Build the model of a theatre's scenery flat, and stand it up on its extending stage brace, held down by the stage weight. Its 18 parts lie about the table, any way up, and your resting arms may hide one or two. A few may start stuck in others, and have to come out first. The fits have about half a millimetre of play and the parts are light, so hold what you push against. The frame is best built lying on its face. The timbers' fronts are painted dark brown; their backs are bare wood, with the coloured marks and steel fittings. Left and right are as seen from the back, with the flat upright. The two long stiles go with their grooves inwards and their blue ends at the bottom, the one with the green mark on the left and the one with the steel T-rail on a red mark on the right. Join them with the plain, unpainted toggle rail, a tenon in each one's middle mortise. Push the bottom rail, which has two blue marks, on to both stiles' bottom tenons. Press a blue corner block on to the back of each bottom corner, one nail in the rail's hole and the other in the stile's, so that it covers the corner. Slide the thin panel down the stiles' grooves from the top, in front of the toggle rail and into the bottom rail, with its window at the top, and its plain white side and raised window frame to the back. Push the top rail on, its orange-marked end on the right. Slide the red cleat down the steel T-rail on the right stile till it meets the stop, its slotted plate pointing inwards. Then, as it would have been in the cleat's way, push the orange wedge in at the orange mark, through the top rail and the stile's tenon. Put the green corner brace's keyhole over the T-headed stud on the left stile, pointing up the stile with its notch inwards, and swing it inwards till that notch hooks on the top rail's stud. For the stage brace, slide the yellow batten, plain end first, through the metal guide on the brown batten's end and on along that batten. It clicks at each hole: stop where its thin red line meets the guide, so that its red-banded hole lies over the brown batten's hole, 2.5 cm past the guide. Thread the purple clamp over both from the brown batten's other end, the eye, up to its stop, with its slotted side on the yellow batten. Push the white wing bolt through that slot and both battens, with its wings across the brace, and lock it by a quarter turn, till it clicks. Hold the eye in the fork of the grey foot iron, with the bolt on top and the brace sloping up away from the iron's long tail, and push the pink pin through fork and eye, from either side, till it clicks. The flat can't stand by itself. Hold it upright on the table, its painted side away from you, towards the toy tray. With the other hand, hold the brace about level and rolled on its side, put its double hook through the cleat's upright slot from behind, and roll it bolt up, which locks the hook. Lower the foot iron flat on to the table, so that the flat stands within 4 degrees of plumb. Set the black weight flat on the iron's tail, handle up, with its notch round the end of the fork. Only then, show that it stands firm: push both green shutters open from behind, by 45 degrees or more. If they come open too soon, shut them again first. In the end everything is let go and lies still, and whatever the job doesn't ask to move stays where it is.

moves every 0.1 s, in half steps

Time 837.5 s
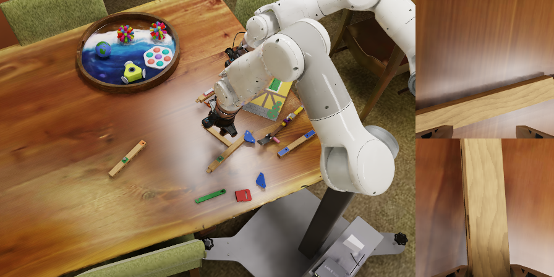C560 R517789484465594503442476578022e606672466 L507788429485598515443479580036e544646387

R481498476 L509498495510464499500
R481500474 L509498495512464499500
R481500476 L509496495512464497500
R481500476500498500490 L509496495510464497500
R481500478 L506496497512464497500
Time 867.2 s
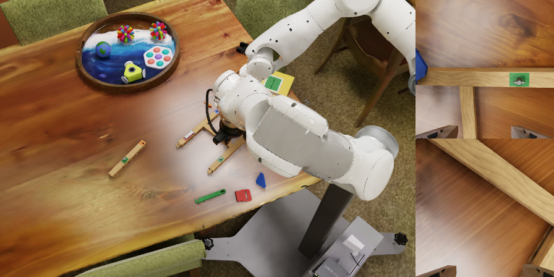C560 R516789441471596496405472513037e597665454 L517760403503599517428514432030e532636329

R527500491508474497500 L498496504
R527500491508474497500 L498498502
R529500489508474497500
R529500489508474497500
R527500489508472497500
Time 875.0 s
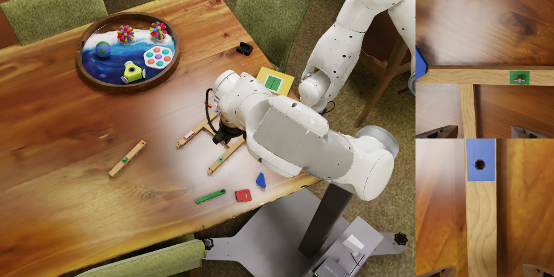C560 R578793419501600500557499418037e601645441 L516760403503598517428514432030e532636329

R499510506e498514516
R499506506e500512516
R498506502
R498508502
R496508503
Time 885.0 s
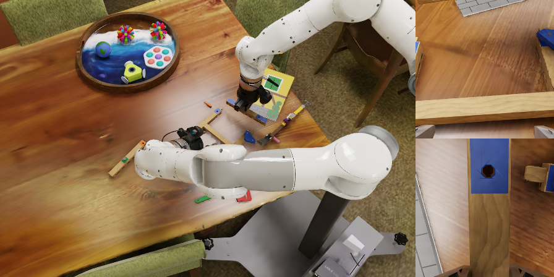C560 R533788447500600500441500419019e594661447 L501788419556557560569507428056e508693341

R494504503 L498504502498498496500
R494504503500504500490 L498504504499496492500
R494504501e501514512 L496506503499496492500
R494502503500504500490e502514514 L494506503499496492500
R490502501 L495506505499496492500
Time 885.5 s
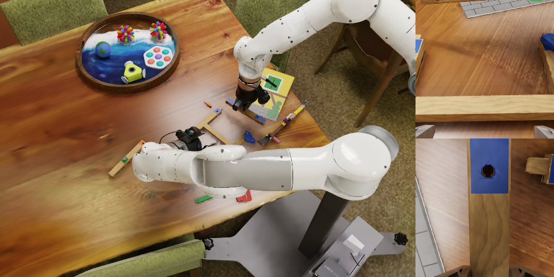C560 R532789449500600500439500421019e594664448 L500789420558554561571501430056e509697343

R490502501500504502490 L495506505499496494500
R492502499 L496502503e502514496
R494504499500504500490
R494504501
R492504503500504500490
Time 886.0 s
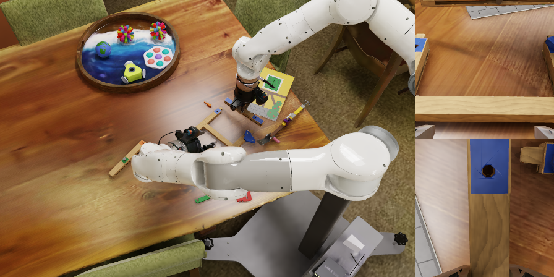C560 R531790449500600500436500423019e593666448 L500790420559553561572500431056e509700343

R494504503
R494504501500504500490e501512510
R496502502e503510510
R494500499
R494500501500502502490
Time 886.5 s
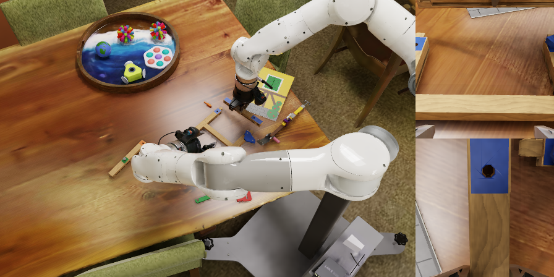C560 R530791449500600500435500424019e593668449 L500790420559553561572500431056e509700343

R494500501
R494502501500504500490
R494502501
R494502499
R494502501500502500490
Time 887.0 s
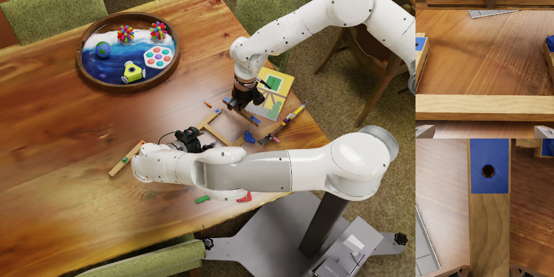C560 R529792450500600500433500426019e592669450 L499790420559553561572500431056e509700343

R496502502
R496502502500504500490e503510508
R496502502e503512510
R492502499
R492500499500502502490
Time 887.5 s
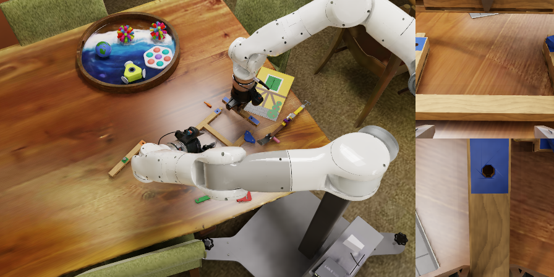C560 R528792451500600501431500427019e592671451 L499790420559553561572500431056e509700343

R496500500
hold
hold
hold
R498506500 L505508505
R498510500 L509516509
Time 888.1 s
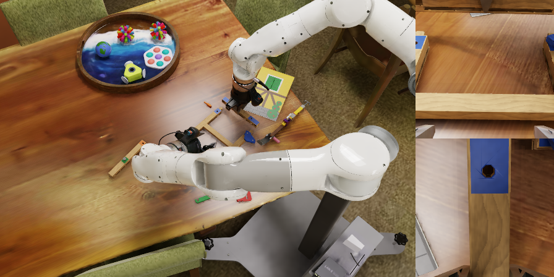C560 R528793450499600500431500428019e592671451 L500791420559553561572499431056e509700344

R498508500 L509514509
R498506502 L507510509
R498506502 L507512511
R498504502 L509514511
R498504502 L507510509
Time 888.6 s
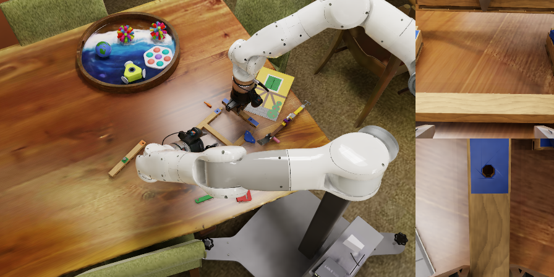C560 R528794450499600500431500428019e592672451 L502794422559553561572499431056e510702345

R498506504 L505506509
R498508504 L503506506
R498508502 L505506505
R498508500 L503504506
R498506502 L503504506
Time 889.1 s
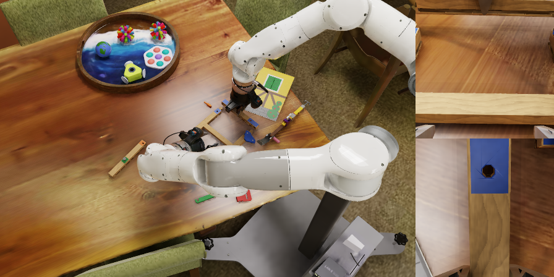C560 R528796450499600500431500428019e592674451 L503796423559553561572499431056e510703346

R498506504e501512508 L505506507
R498506502500502500490e503512508 L503504508
R498506500 L503504506
R498506500 L503504506
R498506502 L503504508
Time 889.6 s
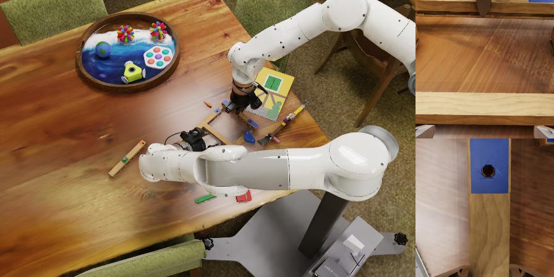C560 R528798451500600500430500428019e592676452 L504797424559553561572499431056e510704347

R498506502 L505504509
R498506502 L505502507e501506494
R498508502 L505502507e501506492
R498504502 L503500506502498498500
R498504502 L501500506
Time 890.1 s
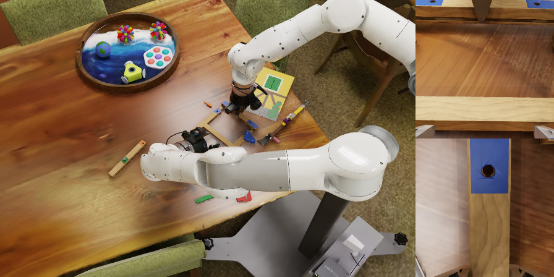C560 R528799451500600500430500428019e592677452 L505798425559553561572499431056e510705346

R498504500 L501502506
R498504500 L501500506
R498504502 L503502506
R500506502 L503502506
R500506502 L503502506
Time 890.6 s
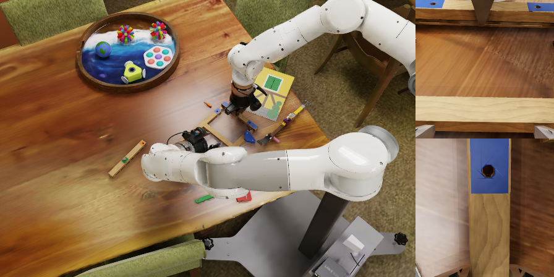C560 R528800451499600500430500428019e591678452 L505799425559553561573499431056e510705347

L503502506
L503502506
L505502505
L505502505
L505502505
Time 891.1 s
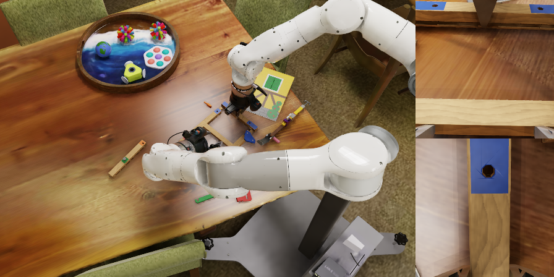C560 R528801451499600500430500428019e591678452 L505799426558553562573500431056e510706347

L505502505
Re503506506 L505502505
Re503506508 L504502502
hold
hold
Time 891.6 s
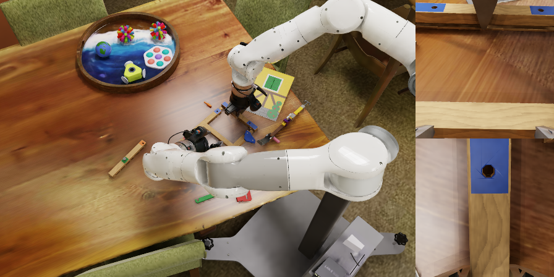C560 R528801451499600500430500428019e592679452 L506799427559553562573500431056e511706347

hold
hold
hold
R500502500
R500504500
hold
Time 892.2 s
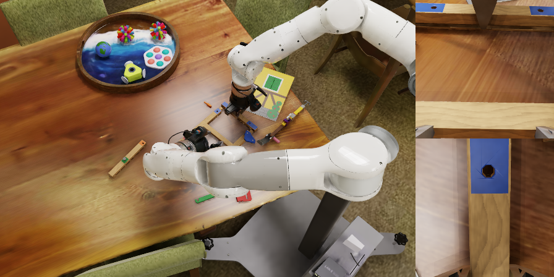C560 R527801451499600500430500428019e592679452 L506799427558553562573500431056e511706347

R498504500
R498504500
R500504498
R500500500
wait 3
R502500498500502500490
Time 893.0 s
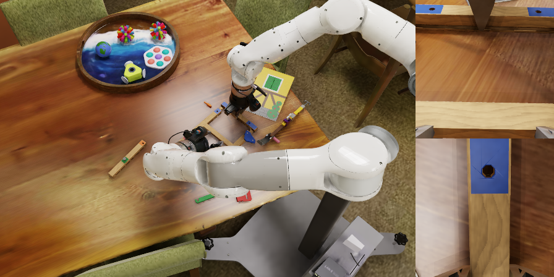C560 R527801451499600500430500429019e592679452 L506799427559553562573499431056e511706347

R502500496
R502500496
R502502496
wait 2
R502500496500502500490
R502500496500504498490
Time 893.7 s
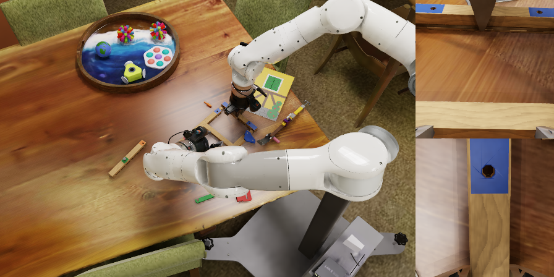C560 R528801451499600501429500430019e592679452 L506799427559553562573499431056e511706347

R501500494
R497500496
R497500496498502500490
R497500496
R497500496500504500490
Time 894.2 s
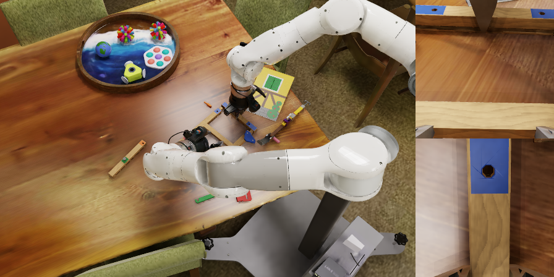C560 R527801450500600500428500431019e591680452 L506799427559553562573499431056e511706347

R497500496
R498500496
hold
hold
hold
hold
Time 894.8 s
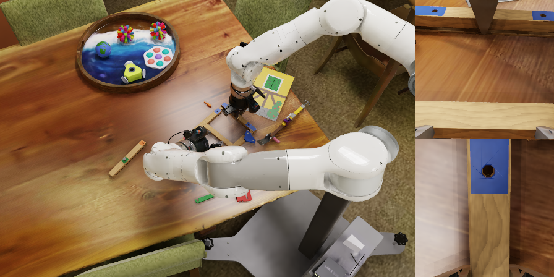C560 R527801450500600500427500431019e591680452 L506799427559553562573499431056e511706347

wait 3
R500500500500498502490
R498500498
R498500498500498500490
R496500498500496500490
R496500500
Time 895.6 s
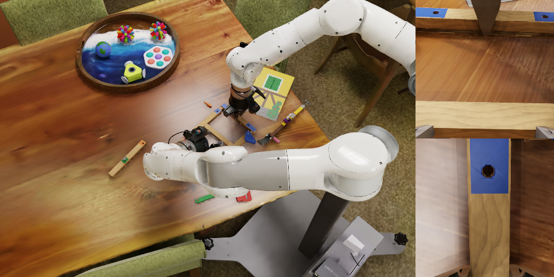C560 R527801449500600500428500430019e591680451 L506799427559553562573499431056e511706347

R496500500500496502490
R494500497500494502490
hold
hold
hold
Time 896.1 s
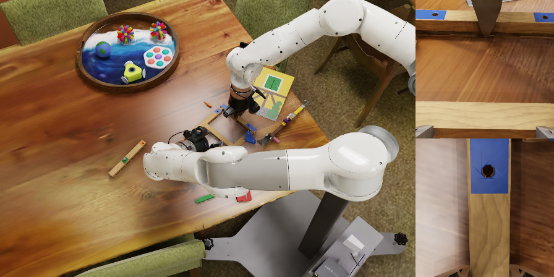C560 R526801448499600500430500428019e591680451 L506799427559553562573499431056e511706347

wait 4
R498500500
R498500498
R498500498
R497500496
R497500496
R497500496
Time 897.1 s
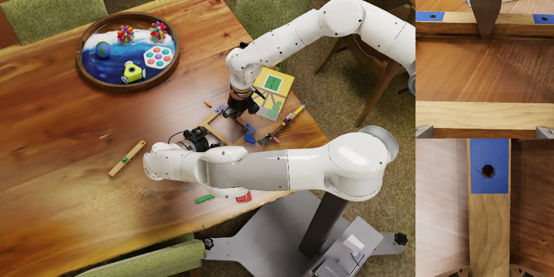C560 R525801448499600500431500428019e590680451 L506799427559553562573499431056e511706347

R497500496
R497500494500498500490
R499500494
R497500496
R497500494e503510506
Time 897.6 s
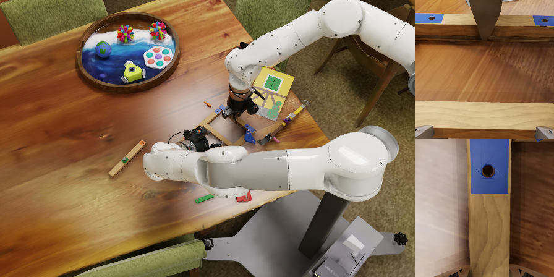C560 R525801447499600501431500427019e590680450 L506799427559553562573499431056e511706347

R497500494e503510506
R497500496
R495500495
R495500495
R495500495
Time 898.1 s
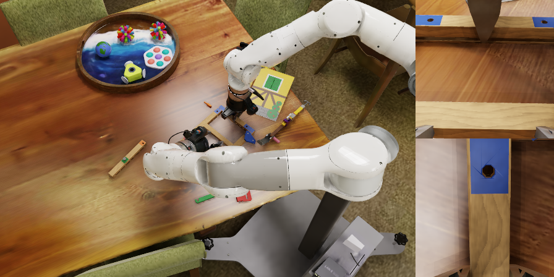C560 R524801447499600501431500427019e590682451 L506799427559553562573499431056e511706347

R493500493
R493498493
R493498491
R493500491
R493500491
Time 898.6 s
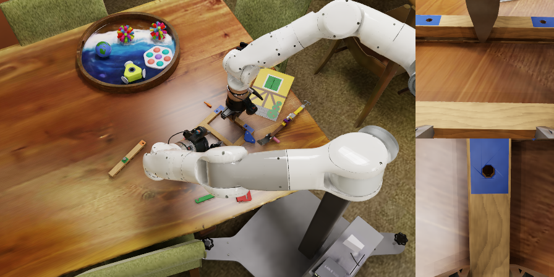C560 R524801447500600501431501427019e590682450 L506799427558553562573500431056e511706347

R495498491
R500500500500500500490
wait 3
R498500498
R497500496496500502490
R497498496
R497500494
R495500491
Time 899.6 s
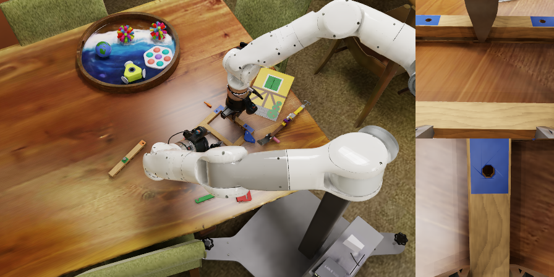C560 R524801448500600500432500427019e590682450 L506799427558553562573500431056e511706347

R495500491
R493498491
R491498489
R491498489
R493498487
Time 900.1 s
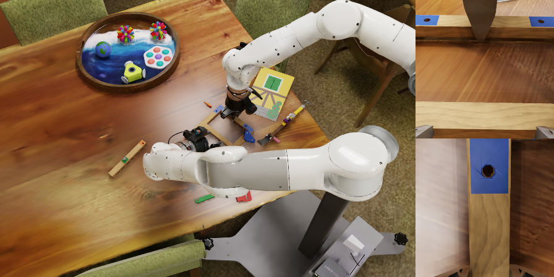C560 R524801448500600501432501427019e590683450 L506799427558553562573500431056e511706347

R493498487e503506506
R493500487e503506506
R493498487
R493498487
R493498487
R493498487
R493498487
R495498489498500502514
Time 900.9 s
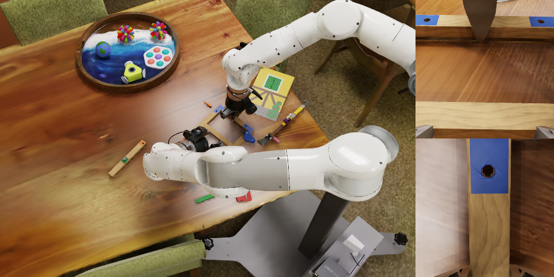C560 R524801448500600501432501427020e590683451 L506799427558553562573500431056e511706347

R497498490498500502513
R497500492498500502510
hold
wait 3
R502480502 L491484491
R503462506502500498500 L484468484
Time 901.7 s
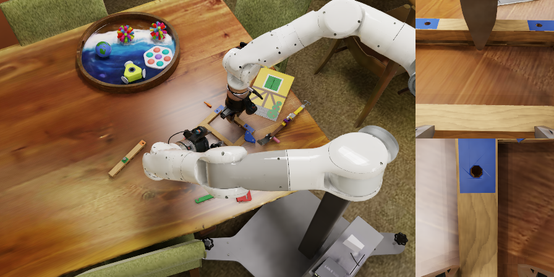C560 R523800447499600500432499427031e591683451 L506798426559552561572499431056e510705347

R503440508 L478444481500498500521
R504428502 L480430479500500500521
R502452502 L487454488500500500512
R502486500 L497488496
R506502499 L502504496
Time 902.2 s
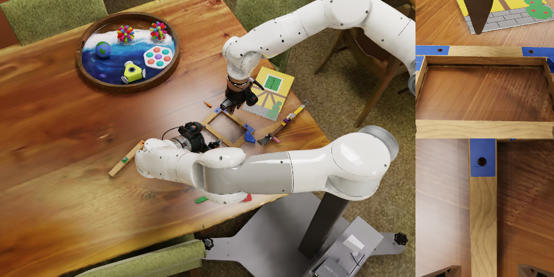C560 R523788448499600501432500427031e592675452 L503787423559552562573499431076e509698341

R506502501
hold
hold
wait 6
L504500497498502502500e498494496
L513498490496506502500e499486494
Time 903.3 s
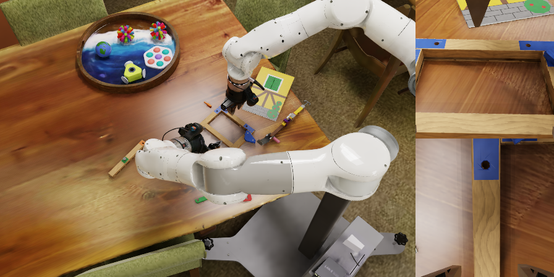C560 R524789448500600501432501427031e592675452 L503788422559554560572499431076e509696340

L526490481492510503500e497474490
L540488467487516505500e498462482
L550484456485522506500e499456478
L557484444481526508500e501452474
L560482437480528512500e504448466
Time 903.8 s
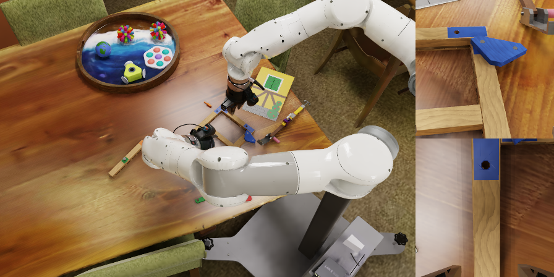C560 R524789448500600501432501427031e592675452 L513786410564566540559492420076e508687335

L561482429482530514500e507446461
L561484425484532516500e511448455
L559484425485532520500e514452451
L555484430489532523500e518456448
L550484440495532526500e520464448
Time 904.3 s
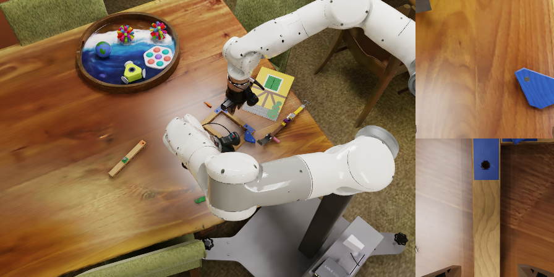C560 R524789448500600501432501427031e592675452 L525783392558580515539488409076e511675325

L544486449499530526500e520470450
L539484462501528524500e519478456
L533486474503526525500e519486462
L528486485505524523500e516490466
L525488491506520517500e514494471
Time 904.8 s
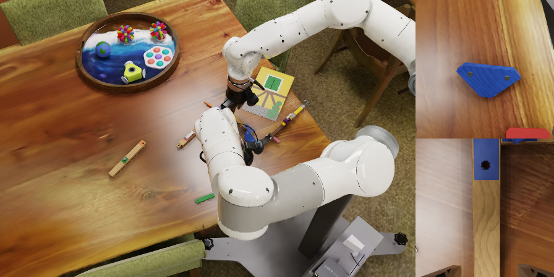C560 R524789448500600501432501427031e592675452 L533780383539592503519496402076e516670314

L519490496507514513500e511496479
L512494499505508507500e508498487
L508496501e503500494
hold
hold
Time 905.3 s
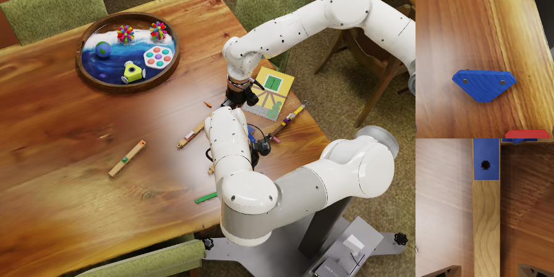C560 R524789448500600501432501427031e592675452 L535779382534594504512500401076e517670311

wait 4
L506510501
L510520501
L510516499
L510516499
L512522501
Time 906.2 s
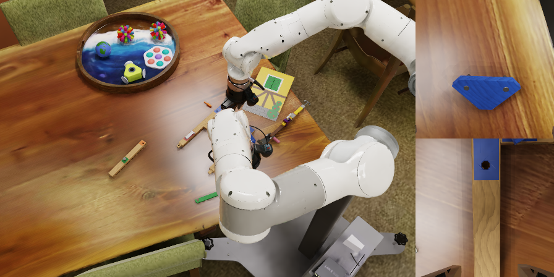C560 R524789448500600501432501427031e592675452 L537783383534594504512500401076e516670313

L516526500
L514524502498502500500
L514524500
L512522501
L508516501
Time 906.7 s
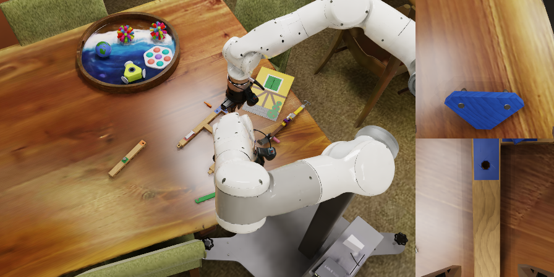C560 R524789448500600501432501427031e592675452 L540788383534594503512499401076e515670317

L508514501
L508516501500502500500
L510516499
L508512501
L506510501
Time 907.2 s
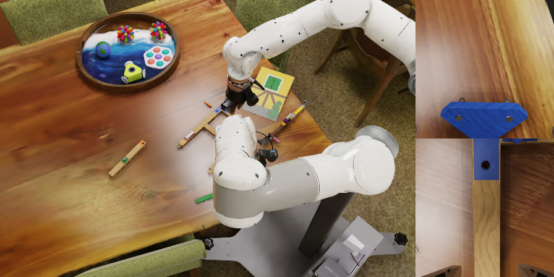C560 R524789448500600501432501427031e592675452 L542791383534594503511500401076e514671320

L504508500
L504508500
L502508500
L502508500
L502508500
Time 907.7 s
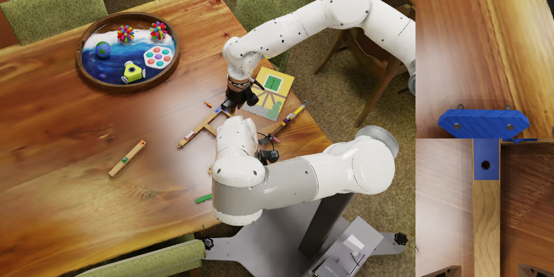C560 R524789448500600501432501427031e592675452 L543793383534594503510500401076e513671321

L502508500
L502508500
L502508500
L500508500
L500508500
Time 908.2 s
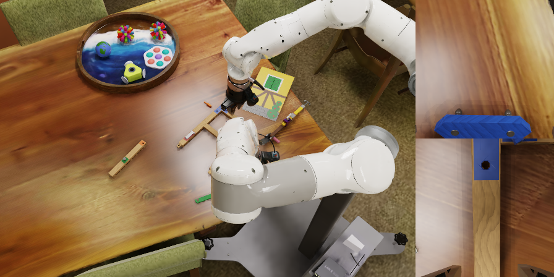C560 R524789448500600501432501427031e592675452 L544795383534594503510500401077e513672322

L502508500
L502508500
L502508500
L500508502
L500508502
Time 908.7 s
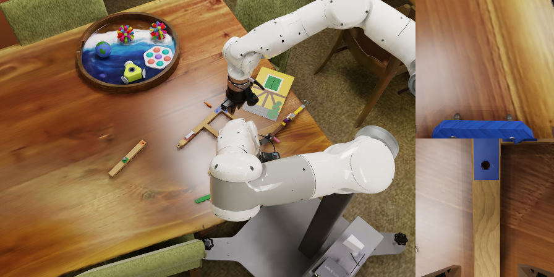C560 R524789448500600501432501427031e592675452 L545796383534594503510500401077e512672323

L500508500
L502508500
L500508500
L500508500
L500508500
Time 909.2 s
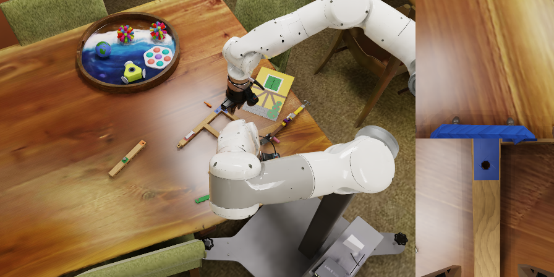C560 R524789448500600501432501427031e592675452 L545798383534594503510500401077e512673324

L500506500
hold
hold
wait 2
L498502502
L500502502500500500476
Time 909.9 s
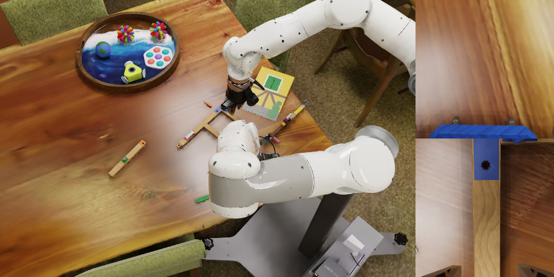C560 R524789448500600501432501427031e592675452 L545799383534594503511499401077e512673325

L500500502500500500476
L500500500500500500486
L500500500500500500494
L500500500500500500494
L500500500500500500495
L500500500500500500505
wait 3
L498472504
L497442506502502500500
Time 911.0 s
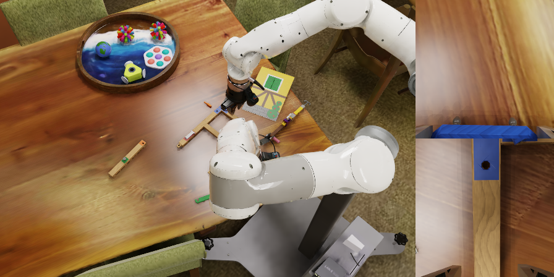C560 R524789448500600501432501427031e592675452 L544795384534594503510500401058e512672324

L488428531508512503500
L482426548509520505500
L484454536507514505500
L490486513504504502500
L500500498
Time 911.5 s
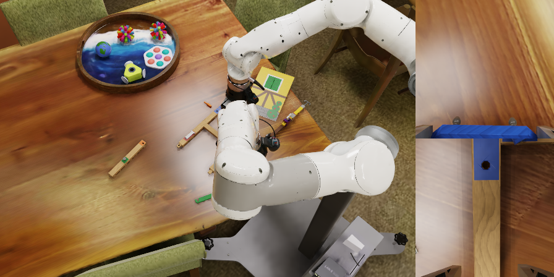C560 R524789448500600501432501427031e593675452 L542784391532595505501505400058e514667322

hold
hold
R504498502e503498504
R515490510e512488514
R528480519500502500500e527476527
R542470523500504502500e542466537
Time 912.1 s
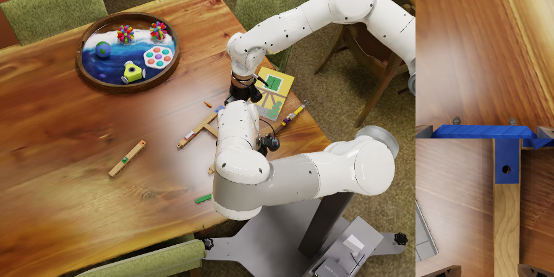C560 R528786451500600501431500428031e597671456 L542784391532595505501505400058e514667322

R554462521498504502500e555456545
R563454514498502504500e567452546
R564448506497502506500e577450546
R567444494497500508500e586452543
R564442486497498510500e592456539
